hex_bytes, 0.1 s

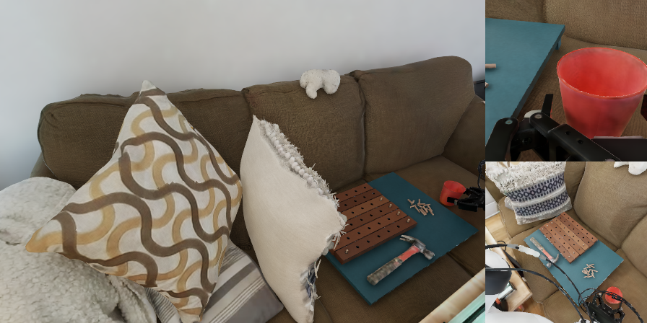R 902 821 918, -64 33 69, 73 0 68, 88. Camera 880, 3 60 80, 100 -5 0

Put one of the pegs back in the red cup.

8658017817F77DE7FE00D
